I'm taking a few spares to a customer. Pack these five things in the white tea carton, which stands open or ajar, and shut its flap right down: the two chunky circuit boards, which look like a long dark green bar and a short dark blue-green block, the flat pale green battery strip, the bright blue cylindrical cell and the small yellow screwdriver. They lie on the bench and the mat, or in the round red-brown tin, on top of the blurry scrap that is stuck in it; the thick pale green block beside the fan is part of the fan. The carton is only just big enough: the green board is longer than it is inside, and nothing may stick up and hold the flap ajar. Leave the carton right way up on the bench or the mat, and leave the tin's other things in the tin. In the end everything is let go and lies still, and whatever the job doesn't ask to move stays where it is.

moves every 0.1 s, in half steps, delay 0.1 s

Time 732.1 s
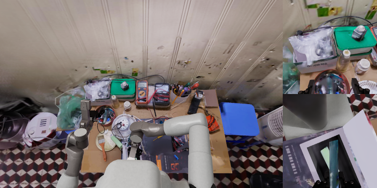C564 R486804287492594467403500525017e561700308 L431755353510556582599498489071e406747226

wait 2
R496508500
R495516497
R497526496
R501534498
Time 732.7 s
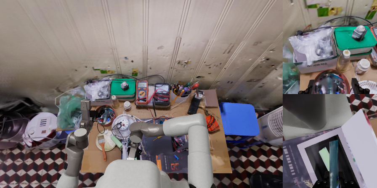C564 R485806287491594467403500526017e560701308 L431755353510556582599498489071e406747226

R502534496
R500530496
R502520496
R501512498
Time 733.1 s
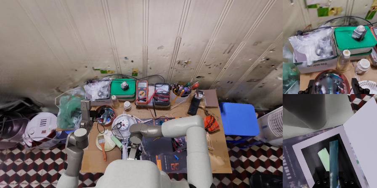C564 R485812287491594467403500526017e558704307 L431755353510556582599498489071e406747226

R501506498500498500514
R499504497500498500507
hold
hold
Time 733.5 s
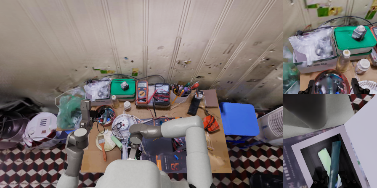C564 R485813287492594467403500525024e558705307 L431755353510556582599498489071e406747226

hold
hold
R500484500
R500468500
R505456507502504501500
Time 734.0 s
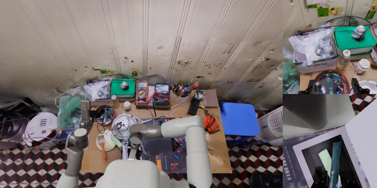C564 R486812287492594467403501525024e559704307 L431755353510556582599498489071e406747226

R513454514502506501500
R541470534504518500509
R564486555507528499509
R588494570506536497506
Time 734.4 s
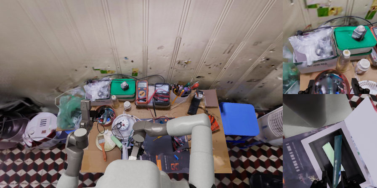C564 R489805290490594469405500530026e564700308 L431755353510556582599498489071e406747226

R598494575507540495500
R603494580509542496500e596486462
R602494577507540495500e587490457
R600496576507540495500
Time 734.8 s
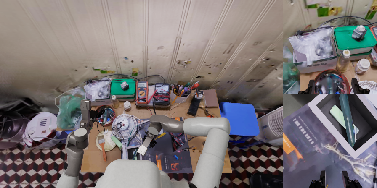C564 R510804307485597479418500557032e584695302 L431755353510556582599498489071e406747226

R599496578507540495500
R597494579507540495500
R592494579507542495500
R567494557505530496500
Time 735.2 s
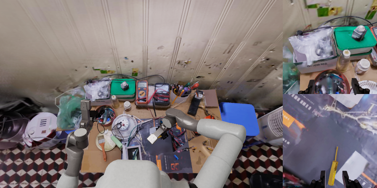C564 R530804321484598487437500578032e596693295 L431755353510556582599498489071e406747226

R543494538504518497500
R518496518501508498500
R506496510
R498496504e503506495
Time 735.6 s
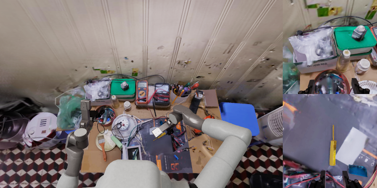C564 R538804327485598490446500584032e599692292 L431755353510556582599498489071e406747226

R498496504e505506496
hold
hold
hold
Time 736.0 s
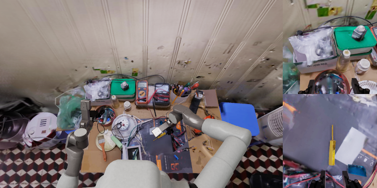C564 R538804328485598490446500584032e599693292 L431755353510556582599498489071e406747226

hold
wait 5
R497518496
R496536495
R493564492
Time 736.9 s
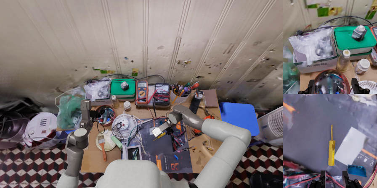C564 R538806328485598491447500585032e599694292 L431755353510556582599498489071e406747226

R492580489
R494570486
R497550489
R497526496
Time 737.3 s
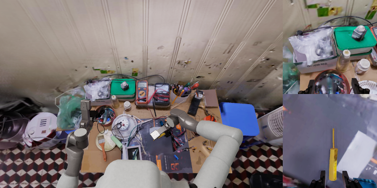C564 R536817327485598491447500585032e594700294 L431755353510556582599498489071e406747226

R499512497
R500506500500500500477
R500504500500500500477
R498502499500500500485
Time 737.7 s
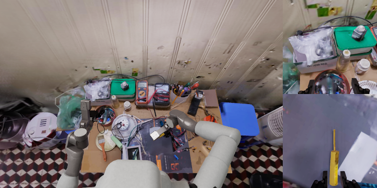C564 R536821326485598491447500585024e593702294 L431755353510556582599498489071e406747226

R498502499500500500494
R498502499500500500494
R501502498500500500494
hold
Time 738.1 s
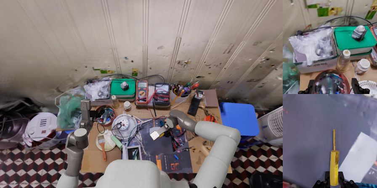C564 R536821327485598491447500585015e593702294 L431755353510556582599498489071e406747226

R501484498
R501466498
R493456496501510503490
R484456492500520504490
R467462472496540507490
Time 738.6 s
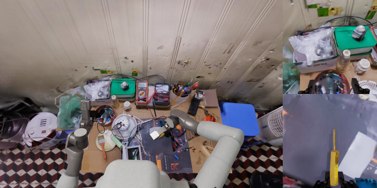C564 R536815325485598491451500587015e596700292 L431755353510556582599498489071e406747226

R451466459495556509490
R444472442494564512490
R444472438494568512490
R444474435492568512490
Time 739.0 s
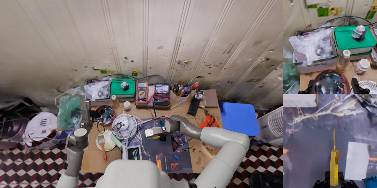C564 R527809318476597497493501600015e602702286 L431755353510556582599498489071e406747226

R440474433491568513490e521562432
R444480435494562512490e513570430
R447484432492558512490
R452488437487554507490
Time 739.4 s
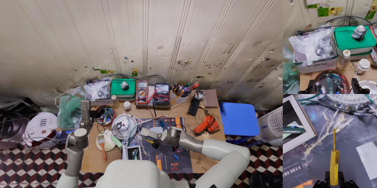C564 R516805307470595508541505591015e605713274 L431755353510556582599498489071e406747226

R452490444486552506490
R449492447482554504490
R450492445479556502490
R443492444477562501490e448562473
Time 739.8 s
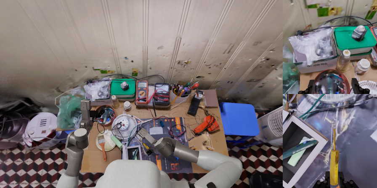C564 R509803298472596510570513570015e601725265 L431755353510556582599498489071e406747226

R443492441475566501490e443556480
R443494441475562501490
R442494443477560501490
R448496448479554501490
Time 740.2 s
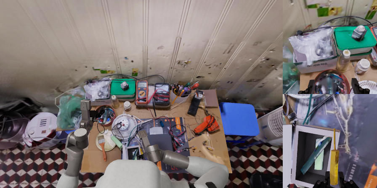C564 R499802287477597506594520527015e590738260 L431755353510556582599498489071e406747226

R457498457483546498490e470470602
R473498482490534497490e473472583
R480496494495522497490
R489498499498512499490
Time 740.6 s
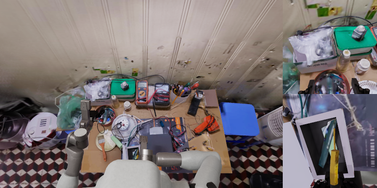C564 R490802276479598500597521487015e583735273 L431755353510556582599498489071e406747226

R495498502
hold
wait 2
R499510502
R499522502
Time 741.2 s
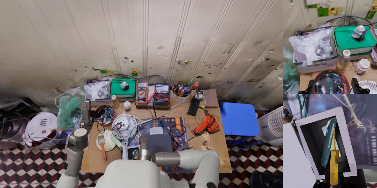C564 R489802276479598500596521484015e582735275 L431755353510556582599498489071e406747226

R501536498e496492516
R502542496e493490521
R504536502
R502530501
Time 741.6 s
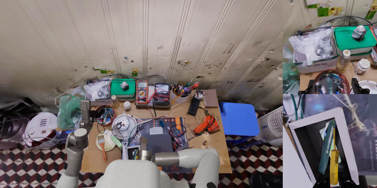C564 R489809276479598500596521483015e581734276 L431755353510556582599498489071e406747226

R500518500
R500510496e494490520
R499506497498500499514e493484526
R500502504501498498507
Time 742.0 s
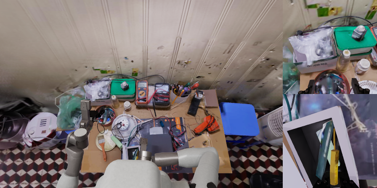C564 R489812276479598499596521483016e581734278 L431755353510556582599498489071e406747226

R500500504
hold
hold
hold
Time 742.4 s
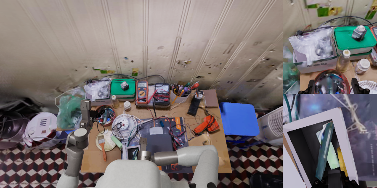C564 R489813276480598500597520484022e580733280 L431755353510556582599498489071e406747226

hold
R500484500
R500466500
R502450505
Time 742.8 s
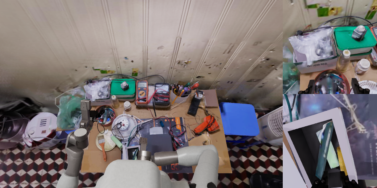C564 R489812276480598500597520484022e580732280 L431755353510556582599498489071e406747226

R504444513e508470529
R524464544504492497513e518456534
R544486572508482493513
R565498597509480491509
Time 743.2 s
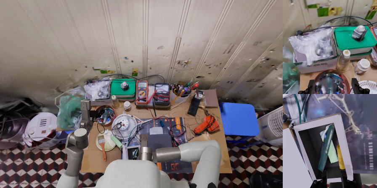C564 R492803281481598500598519489030e583726285 L431755353510556582599498489071e406747226

R574500610509478491500
R577498621512480490500
R575498620512480490500
R576498618512478490500
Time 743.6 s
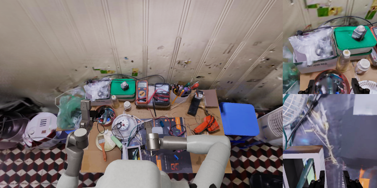C564 R506803301487599503599513508035e591716288 L431755353510556582599498489071e406747226

R578498619514478491500
R580498615514478491500
R581498614514478491500
R576498609513480493500
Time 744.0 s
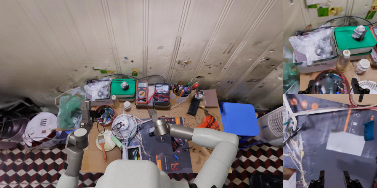C564 R521803324491599510596506527035e595708289 L431755353510556582599498489071e406747226

R574498606511482492500e511490497
R555500576507488495500e505498496
R534500547505496498500
R518502518
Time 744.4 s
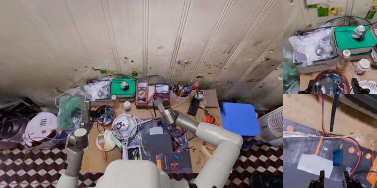C564 R532803342493599516593501538035e597706289 L431755353510556582599498489071e406747226

R507498508
hold
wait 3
R502520501497498501500
R501538503
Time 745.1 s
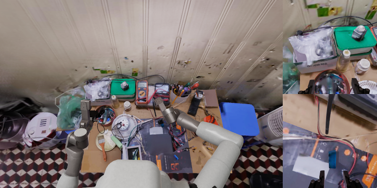C564 R534803344493598517592500539035e597706289 L431755353510556582599498489071e406747226

R501564503
R496582503500498500500
R496570498
R498552495
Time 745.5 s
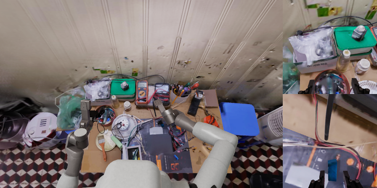C564 R534815346492598516592500540035e593710291 L431755353510556582599498489071e406747226

R498528499
R501514498
R498506499500500500475
R498504499500500500475
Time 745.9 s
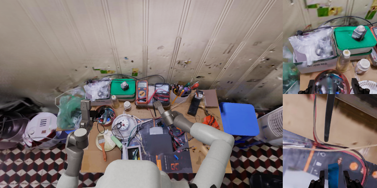C564 R534820346493598516592500540035e590712291 L431755353510556582599498489071e406747226

R499504497500500500484
R501502498500500500493
R499502497500500500493
R499502497500500500493
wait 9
R501484498
R501466498
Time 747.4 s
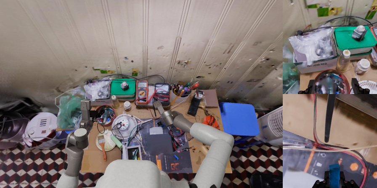C564 R534820346493598516592500540018e590712291 L431755353510556582599498489071e406747226

R487452491497504501490
R471448483496508503490
R441448454490518506490
R422450433486528506490
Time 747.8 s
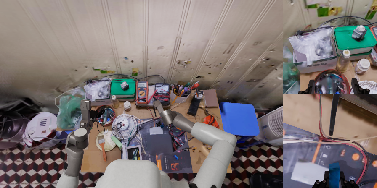C564 R531812342494599513594501534018e592711291 L431755353510556582599498489071e406747226

R404454419485530508490
R399456412484530510490e474534498
R398464409484530510490e469540495
R396476406483532511490
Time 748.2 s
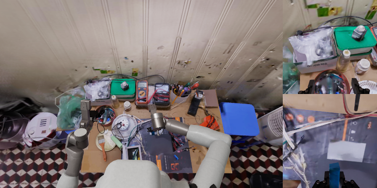C564 R514803326492600504599507510018e588715291 L431755353510556582599498489071e406747226

R396488401484532514490
R397494402484534514490
R403502405484532514490
R404506408486530513490
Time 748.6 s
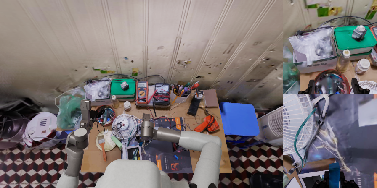C564 R494801307484599496597515482018e581723289 L431755353510556582599498489071e406747226

R430506430488522510490
R453502451492512507490
R478500482498506504490
R489498494e496512491
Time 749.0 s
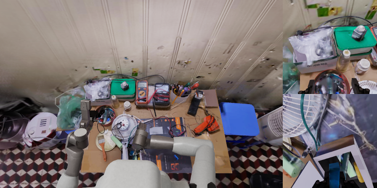C564 R482803295478597492593519467018e575730286 L431755353510556582599498489071e406747226

R496498500e499508493
R496496498
R497496501
R497496501
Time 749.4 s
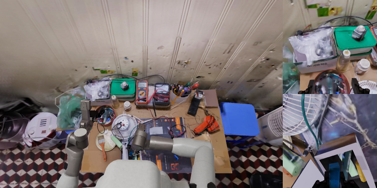C564 R482803295477597493593519467018e574731285 L431755353510556582599498489071e406747226

R497496501
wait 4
R500510500
R499520502499498502490
R502536501
R505546498
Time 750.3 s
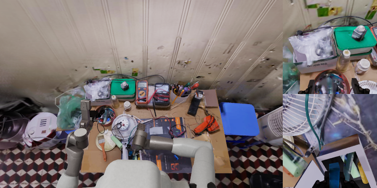C564 R481804295476597493593521468018e574732285 L431755353510556582599498489071e406747226

R505542496
R505534496
R502522496e496514487
R505514496e497512485
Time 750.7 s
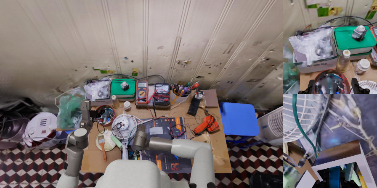C564 R481810295476597492593521468018e573733283 L431755353510556582599498489071e406747226

R502508496498502499514
R503506499498502499507
R502504501
R501504498
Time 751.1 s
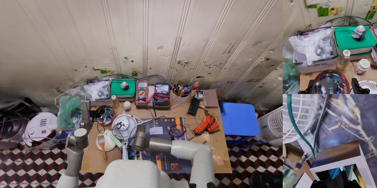C564 R481812295476597492593520468026e573734282 L431755353510556582599498489071e406747226

R501504498
hold
hold
hold
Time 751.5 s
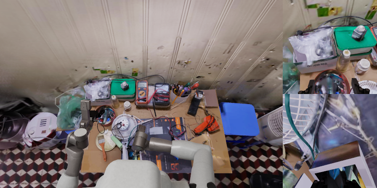C564 R481812295476597492593520468025e573735282 L431755353510556582599498489071e406747226

hold
R500482500
R500464500
R507452504503496499500
R514450503505494498500
R547468497508488497509
